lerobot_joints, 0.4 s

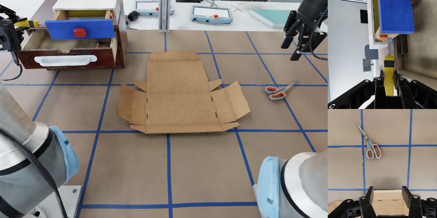R joints 73 -100 113 -104 -90 72, 437 -370 242, 0 0 -100, -100 -2 0, 60. L joints -42 -106 -138 38 35 112, 580 481 251, 95 -17 -27, -26 5 -96, 22. Camera -78 32 577, 65 -3 -76, -2 -100 2
{"right_j1.pos": 72.8, "right_j2.pos": -100.4, "right_j3.pos": 112.5, "right_j4.pos": -103.7, "right_j5.pos": -89.9, "right_j6.pos": 71.9, "right_grip.pos": 69, "left_j1.pos": -42.4, "left_j2.pos": -105.8, "left_j3.pos": -138.4, "left_j4.pos": 38.1, "left_j5.pos": 35.2, "left_j6.pos": 111.5, "left_grip.pos": 26}

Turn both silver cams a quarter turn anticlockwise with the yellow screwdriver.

{"right_j1.pos": 72.8, "right_j2.pos": -100.4, "right_j3.pos": 112.5, "right_j4.pos": -103.7, "right_j5.pos": -89.9, "right_j6.pos": 71.9, "right_grip.pos": 69, "left_j1.pos": -43.6, "left_j2.pos": -105.6, "left_j3.pos": -138.7, "left_j4.pos": 38.7, "left_j5.pos": 36.4, "left_j6.pos": 110.7, "left_grip.pos": 0}
